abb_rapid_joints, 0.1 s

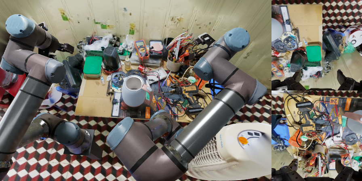R joints 46 -127 111 -93 -71 -41, 368 -359 423, 45 1 -89, -1 100 0, 88. L joints 71 -127 112 -102 -83 -15, 370 355 432, 47 -2 -88, 3 100 -1, 87. Camera -194 -46 1069, 49 2 -87, 6 -100 2
T_ROB_R: MoveAbsJ [45.6,-126.9,111.2,-93.5,-71.3,-41.2], vmax, fine, tool0;
T_ROB_R: g_MoveTo 87.6;
T_ROB_L: MoveAbsJ [71.2,-126.6,111.9,-101.7,-82.6,-14.9], vmax, fine, tool0;
T_ROB_L: g_MoveTo 87.1;

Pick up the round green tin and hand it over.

T_ROB_R: MoveAbsJ [46.2,-125.2,111.1,-94.5,-72.1,-38.0], vmax, fine, tool0;
